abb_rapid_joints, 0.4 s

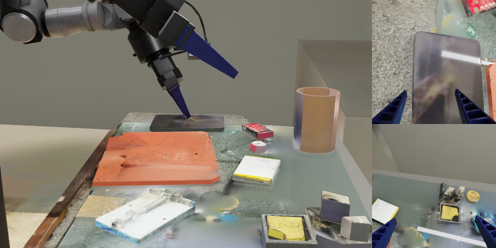R joints -12 -9 -7 -139 -15 88 -92, 440 -222 229, 81 12 -57, 15 -99 1, 103. L joints 3 22 8 -111 38 70 81, 365 272 23, 52 -23 -82, 8 -95 31, 66. Camera 434 -785 321, -7 95 -29, 100 7 0
T_ROB_R: MoveAbsJ [-11.7,-8.6,-6.8,-139.2,-14.9,88.0,-91.7], vmax, fine, tool0;
T_ROB_R: g_MoveTo 103.4;
T_ROB_L: MoveAbsJ [2.7,22.4,7.6,-110.6,37.5,69.6,81.1], vmax, fine, tool0;
T_ROB_L: g_MoveTo 65.8;

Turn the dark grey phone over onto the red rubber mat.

T_ROB_L: MoveAbsJ [2.5,22.4,7.4,-110.1,37.4,69.3,81.4], vmax, fine, tool0;
T_ROB_L: g_MoveTo 65.3;
